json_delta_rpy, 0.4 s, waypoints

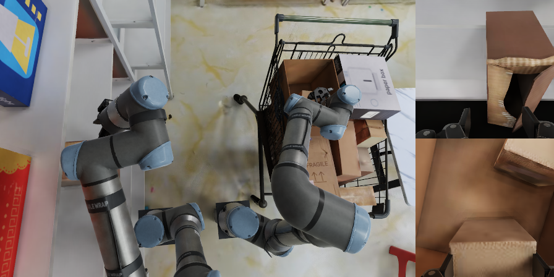R 407 -562 790, 2 1 -100, 23 -97 0, 81. L 312 273 1138, -1 64 -77, -100 -2 0, 60. Camera 74 3 1863, 26 -7 -96, -9 -99 5

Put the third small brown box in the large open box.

{"right": {"position": {"x": 0.0, "y": 0.0, "z": -5.4}, "rotation": {"roll": 0.0, "pitch": 0.1, "yaw": 0.0}, "grip": 1.00}, "left": {"position": {"x": -0.1, "y": 0.0, "z": 0.0}, "grip": 0.68}}
